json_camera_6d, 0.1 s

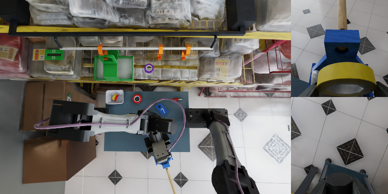R 178 566 604, 11 37 92, -95 32 -2, 22. L 70 258 656, 27 88 39, -94 32 -8, 51. Camera 775, -2 -13 -99
{"right": {"position": [0.178, 0.566, 0.604], "rotation": [0.303, 0.870, -0.388, -0.947, 0.321, -0.020], "gripper": 0.022}, "left": {"position": [0.070, 0.258, 0.656], "rotation": [0.194, 0.344, -0.919, -0.944, 0.319, -0.080], "gripper": 0.051}}

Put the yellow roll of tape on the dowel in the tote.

{"right": {"position": [0.178, 0.566, 0.604], "rotation": [0.302, 0.871, -0.388, -0.947, 0.319, -0.021], "gripper": 0.020}, "left": {"position": [0.073, 0.257, 0.647], "rotation": [0.149, 0.322, -0.935, -0.950, 0.308, -0.045], "gripper": 0.010}}
